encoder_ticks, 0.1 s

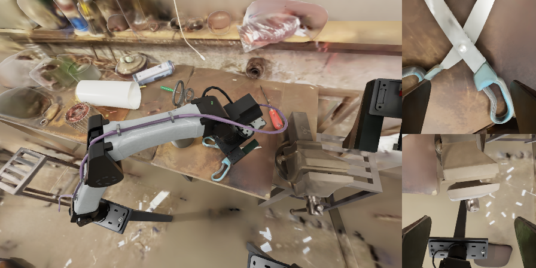R joints -11 85 109 -86 -6 -11, 277 -352 301, 48 2 -88, 2 -100 -1, 87. L joints -52 136 123 -57 -2 -7, 319 -87 55, 23 -23 -95, -69 -72 0, 82. Camera 89 -127 590, 44 25 -86, 28 -95 -14
1918,3018,3290,1068,1976,1927,87,1462,3598,3445,1394,2022,1965,82

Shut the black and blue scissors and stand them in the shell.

1918,3018,3290,1068,1976,1927,87,1471,3624,3446,1415,2026,1978,82
